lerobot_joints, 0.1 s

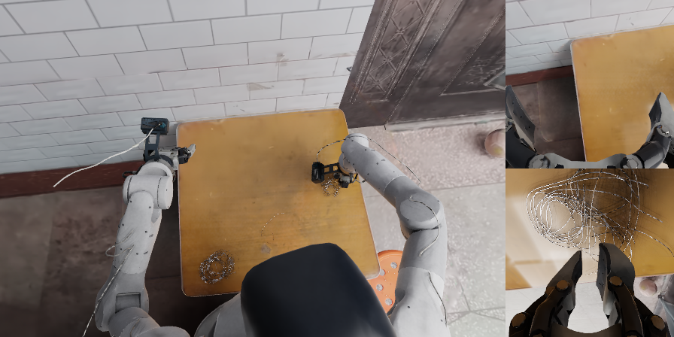R joints -12 -60 -27 -47 -27 -49 44, 517 -300 24, -1 0 -100, 98 -20 -1, 14. L joints 62 -61 -78 -112 58 15 -76, 560 251 358, 81 -11 -58, -14 -99 0, 126. Camera 45 56 1300, 40 -3 -91, -10 -99 -2
{"right_j1.pos": -11.8, "right_j2.pos": -60.2, "right_j3.pos": -27.0, "right_j4.pos": -47.0, "right_j5.pos": -27.0, "right_j6.pos": -49.4, "right_j7.pos": 44.1, "right_grip.pos": 11, "left_j1.pos": 62.1, "left_j2.pos": -61.3, "left_j3.pos": -77.7, "left_j4.pos": -111.7, "left_j5.pos": 57.8, "left_j6.pos": 14.7, "left_j7.pos": -76.2, "left_grip.pos": 100}

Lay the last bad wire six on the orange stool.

{"right_j1.pos": -11.8, "right_j2.pos": -60.2, "right_j3.pos": -27.0, "right_j4.pos": -47.0, "right_j5.pos": -27.0, "right_j6.pos": -49.4, "right_j7.pos": 44.1, "right_grip.pos": 12, "left_j1.pos": 62.1, "left_j2.pos": -61.3, "left_j3.pos": -77.7, "left_j4.pos": -111.7, "left_j5.pos": 57.8, "left_j6.pos": 14.7, "left_j7.pos": -76.2, "left_grip.pos": 100}
